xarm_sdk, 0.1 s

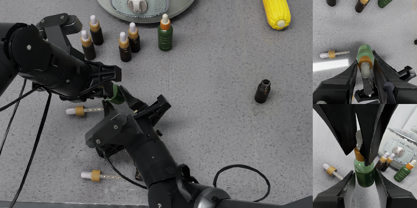R 392 81 68, 87 47 -16, 49 -76 42, 31. L 381 105 114, 29 -34 -89, -8 -94 33, 26. Camera 11 -15 690, 51 4 -86, 3 -100 -2
right.set_servo_cartesian([391.7, 80.8, 68.1, 111.2, -63.0, 99.1])
right.set_gripper_position(265)
left.set_servo_cartesian([380.9, 105.3, 114.4, 159.5, -17.7, 1.8])
left.set_gripper_position(225)

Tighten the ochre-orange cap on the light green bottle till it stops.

right.set_servo_cartesian([391.2, 81.7, 67.8, 111.1, -62.8, 99.2])
right.set_gripper_position(186)
left.set_servo_cartesian([380.3, 104.3, 115.1, 158.7, -17.1, 2.9])
left.set_gripper_position(324)
